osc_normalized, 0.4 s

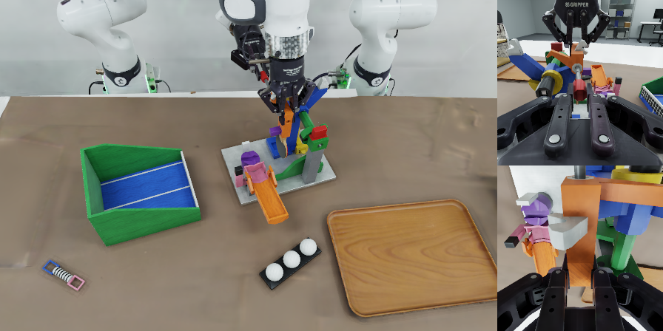R 404 78 205, 24 9 -97, -30 95 1, 23. L 245 26 200, 95 26 -17, 26 -97 0, 18. Camera 1030 -45 896, -58 3 -82, 2 100 2

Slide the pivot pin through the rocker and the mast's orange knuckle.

[0.003, 0.000, 0.003, 0.000, 0.000, 0.000, 1.00, 0.060, 0.019, -0.002, 0.000, 0.000, 0.000, 1.00]
